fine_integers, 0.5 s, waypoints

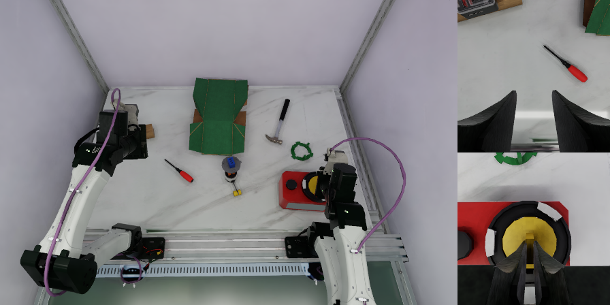R 189 -331 129, 78 -11 -62, -11 -99 3, 9. L 267 277 238, 70 0 -71, 0 -100 0, 44. Camera -184 -6 960, 51 -1 -86, -1 -100 0
18922,-33115,12937,27551,-1347,13320,894,26656,27675,23802,29054,35,11898,4355

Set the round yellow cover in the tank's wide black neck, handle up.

17859,-33026,11962,28285,-1642,11813,0,26661,27664,23810,29055,37,11903,4342
